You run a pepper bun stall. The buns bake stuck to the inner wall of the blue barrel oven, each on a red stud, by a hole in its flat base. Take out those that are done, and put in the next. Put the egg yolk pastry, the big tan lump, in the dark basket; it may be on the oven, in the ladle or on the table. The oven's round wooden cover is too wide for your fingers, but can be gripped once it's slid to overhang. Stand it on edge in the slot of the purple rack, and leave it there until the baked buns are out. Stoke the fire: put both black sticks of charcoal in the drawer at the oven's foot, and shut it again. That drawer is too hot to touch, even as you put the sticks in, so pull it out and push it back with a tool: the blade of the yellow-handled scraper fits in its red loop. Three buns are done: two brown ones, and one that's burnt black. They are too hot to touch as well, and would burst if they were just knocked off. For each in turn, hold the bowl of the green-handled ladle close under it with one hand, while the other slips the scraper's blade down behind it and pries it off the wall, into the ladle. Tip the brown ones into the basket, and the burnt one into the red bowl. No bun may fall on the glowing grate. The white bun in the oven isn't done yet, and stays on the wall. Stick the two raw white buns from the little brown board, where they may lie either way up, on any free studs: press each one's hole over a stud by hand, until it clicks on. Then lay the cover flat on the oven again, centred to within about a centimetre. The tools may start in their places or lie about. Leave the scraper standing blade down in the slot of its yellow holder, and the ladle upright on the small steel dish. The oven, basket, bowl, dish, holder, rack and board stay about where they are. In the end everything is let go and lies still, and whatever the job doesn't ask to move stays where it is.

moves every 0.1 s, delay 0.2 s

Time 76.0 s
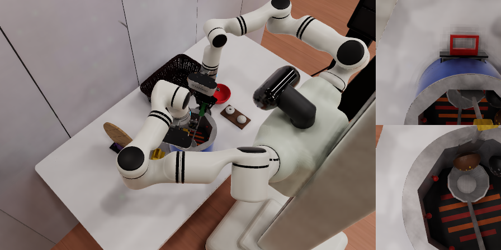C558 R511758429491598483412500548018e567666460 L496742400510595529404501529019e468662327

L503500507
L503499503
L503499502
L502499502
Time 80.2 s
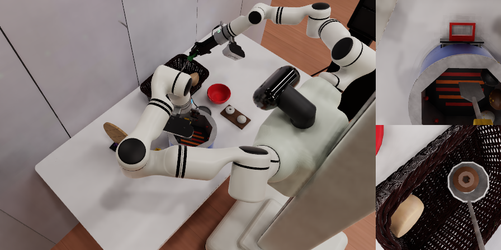C558 R500755499426567509434432468018e610686473 L497731402510595530404501529019e468656329

R509508494509494512490
R509509492508494513490
R509512492507494513490
R508514490506494512490
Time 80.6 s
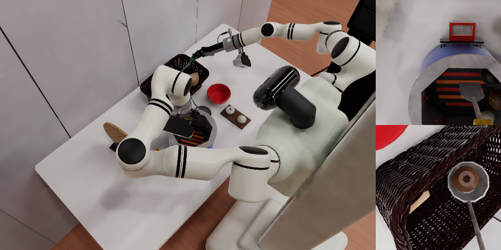C558 R503756499414551511452430447018e619700465 L497731402510595530404501529019e468656329

R505512488505494511490
R503508489504494510490
R502504491502496508490
R500502493501497506490
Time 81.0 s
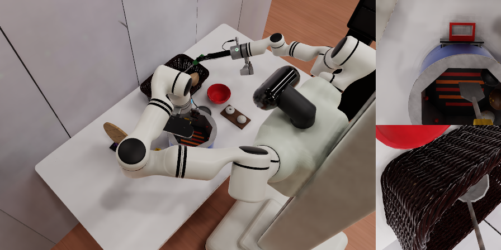C558 R507761498407536508468432435018e619714453 L497731402510595530404501529019e468656329

R498499496500498503490
R498498498
R498496498
R499498499
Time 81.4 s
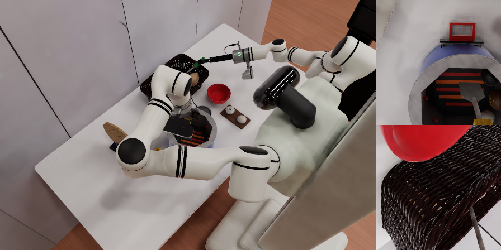C558 R507762496405532506472431434018e616716451 L497731402510595530404501529019e468656329

hold
hold
hold
hold
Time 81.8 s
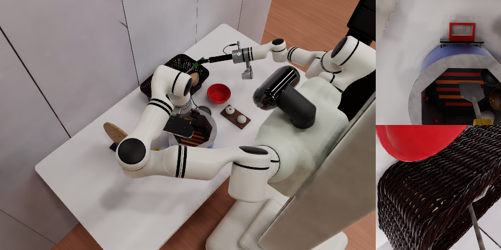C558 R506762496405532506473431433018e617716451 L497731402510595530404501529019e468656329

hold
R500482500 L498496500500511501490
R500465500 L496493500501522503490
R505462499495502495490 L495493500502524503490
R510467497489503489490 L496493499502524502490
R512470495487503486490 L496493500502524502490
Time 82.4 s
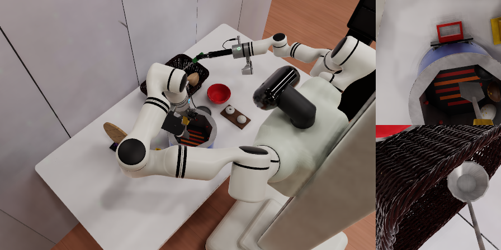C558 R506751493406533504471426439018e623710456 L495728402514595529416496554019e468656329

R513474497485504484490 L496494500502524502490
R510475492486505483490 L497495500501521502490
R507474490487506482490 L498495500501518502490
R504475486489507481490 L500496501502513501490
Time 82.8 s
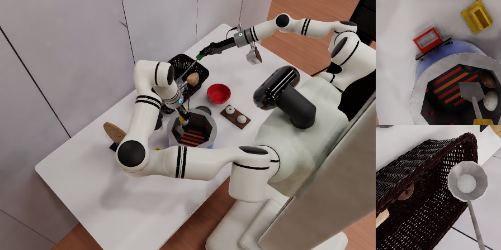C558 R510740487416554498450421464018e628688469 L493725402519595526441490580019e468657329

R502476484490509481490 L500497500501508500490
R499478479492508481490 L501499499500504500490
R498480479493509480490
R496484473492510480490
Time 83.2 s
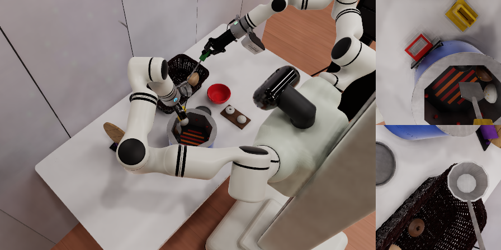C558 R512733479435575495425434488018e619663476 L492724402521595524452488587019e468657330

R495486469491511481490
R494493461491511481490
R494497456491511480490
R493503450491512481490
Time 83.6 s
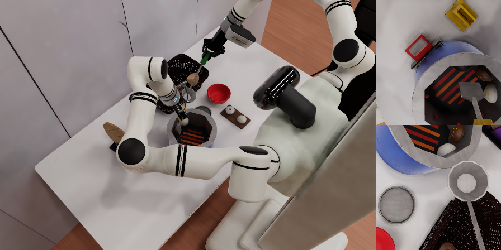C558 R512728467459591493409460512018e599651474 L492724402521595524453488587019e468657330

R492507447491513482490
R494509451492511484490
R495509457493510486490
R497508469495507489490
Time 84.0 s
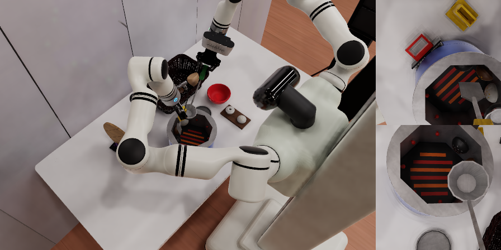C558 R510730448481597487407487535018e578649466 L492724402521595524453488587019e468657330

R498506478497504493490
R499504489498502497490
R499502496
hold
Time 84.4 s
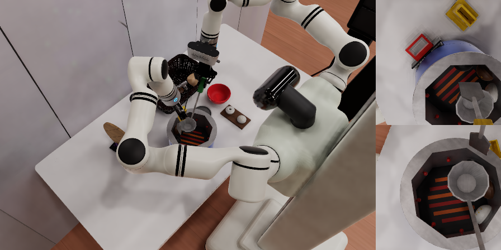C558 R509732438491598482409500542018e569650459 L493724402521595524453488587019e468657330

hold
hold
R501515501501500499490
R502529501
R504535501
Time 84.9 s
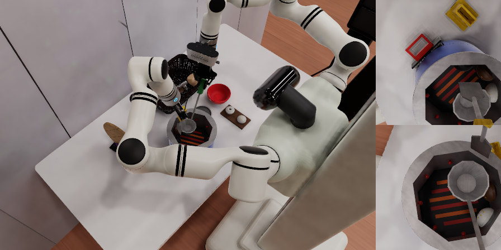C558 R509734438491598482410500543018e568652459 L493724402521595524453488587019e468657330

R504533500
R504529498
R504525496
R503521494 L498511501
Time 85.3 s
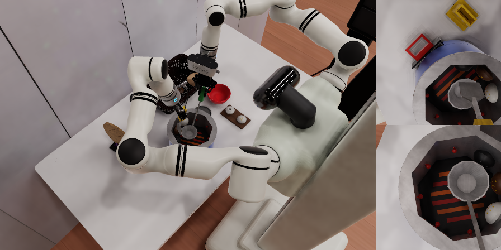C558 R510747438492598483410500543018e568657460 L493724402521595524453488587019e468658330

R502518492 L497521502
R495513493 L496527500
R490510496 L496526501499500501490
R487507499 L496521500
